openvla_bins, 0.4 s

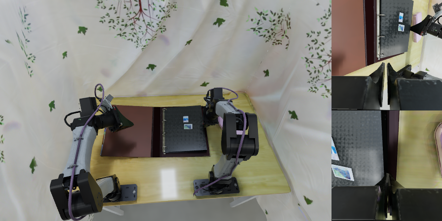R 214 79 993, -12 26 96, 99 9 10, 0. L -162 60 831, 62 -13 77, 66 -44 -61, 4. Camera 908, -3 -56 -83

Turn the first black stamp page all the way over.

111 106 98 129 118 138 0 176 138 126 127 145 134 0
